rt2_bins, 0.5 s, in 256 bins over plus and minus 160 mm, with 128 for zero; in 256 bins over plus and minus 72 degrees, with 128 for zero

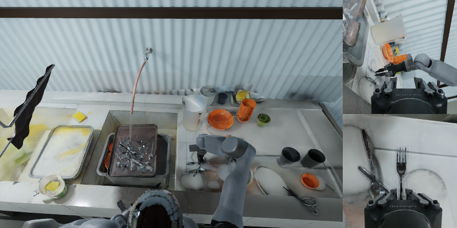R 531 -234 16, 0 1 -100, 100 3 0, 19. L 303 49 207, 71 -70 -1, -17 -19 97, 41. Camera -76 -44 1296, 65 1 -76, -1 -100 -2

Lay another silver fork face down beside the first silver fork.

0 128 128 128 128 128 128 255 128 128 128 128 128 128 149
